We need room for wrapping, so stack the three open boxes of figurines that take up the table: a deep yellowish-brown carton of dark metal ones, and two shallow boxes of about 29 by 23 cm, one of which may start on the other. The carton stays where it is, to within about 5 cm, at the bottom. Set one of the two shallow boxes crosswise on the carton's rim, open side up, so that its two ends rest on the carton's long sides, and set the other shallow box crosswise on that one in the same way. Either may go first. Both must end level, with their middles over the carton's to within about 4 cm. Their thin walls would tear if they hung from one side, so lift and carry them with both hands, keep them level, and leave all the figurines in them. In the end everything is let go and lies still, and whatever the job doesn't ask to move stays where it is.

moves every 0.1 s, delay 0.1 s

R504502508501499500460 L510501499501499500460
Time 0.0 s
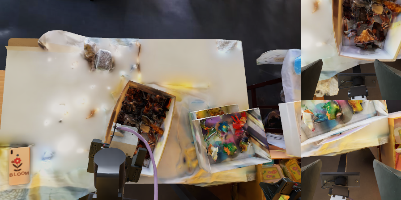C577 R635639200511588547598498481087 L502639228510588546598500480087

R508504516501498500460 L520502499502498500460
R511505523502496500470 L532503500503496499470
R513504525504495500491 L537501500505493499491
R513500525506494500500 L538500499506491498495
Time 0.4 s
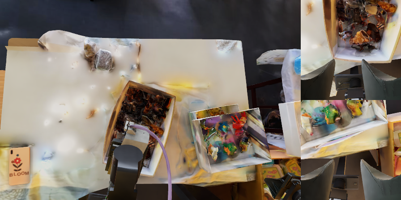C577 R638643206510588546598498483039 L512642229510588546597501477039

R511498523507493500500 L536503501505489498500
R510498522506493500500 L534506503503487499500
R510499522506493500500 L533509505502487499500
R510499523507492500500 L536508508504486499500
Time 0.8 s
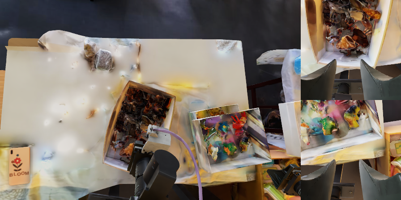C577 R642644211508586550599499487039 L524644228509587549598501481039

R511499524507491500500 L538508508504486499500
R511500524507491500500 L538505507506486498500
R511500525507490500500 L538501508508485497500
R511500524507490500500 L538497509509485496500
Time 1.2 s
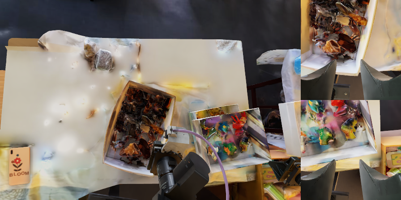C577 R646647219504584555600499495039 L540648229505585553599501489039

R510500524508490499500 L538495510509485496500
R510500524508490499500 L539495511510485495500
R510502524507490500500 L540496510510485495500
R511504524507490500500 L540498509510486496500
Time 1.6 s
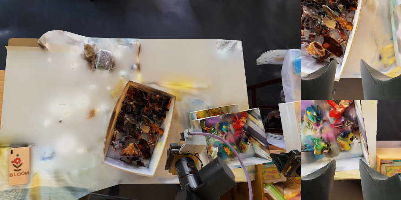C577 R650648225500581559600498502039 L552650229501582557600500497039

R511504525507490500500 L540500509509486496500
R510503524507490500500 L540501508509486497500
R510503524507491500500 L537501507508487497500
R510506523507492500500 L538503507508488496500
